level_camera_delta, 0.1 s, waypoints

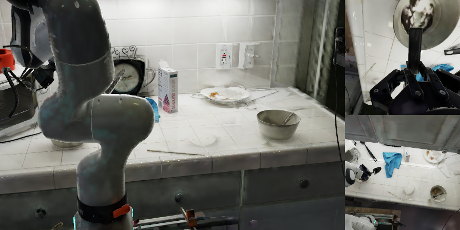R -270 443 1233, 35 92 19, -49 0 87, 27. Camera 572, 0 36 93, 100 1 0

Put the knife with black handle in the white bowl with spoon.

R470492508501505496473
